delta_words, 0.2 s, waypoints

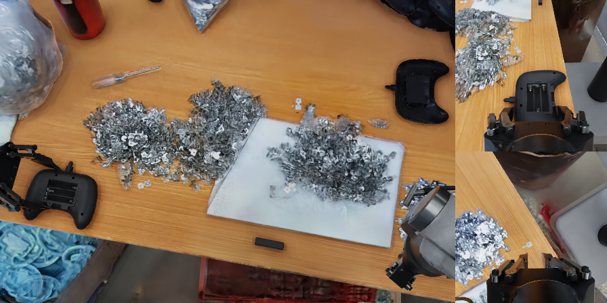R 267 1001 125, -2 100 1, -65 0 -76, 22. L -297 1028 261, 64 76 -10, -17 0 -99, 67. Camera 1038, 0 95 30, 100 0 0

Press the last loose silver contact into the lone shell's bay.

R right 7 down 5 near 1 tipaway 0 open 1 L right 0 close 7
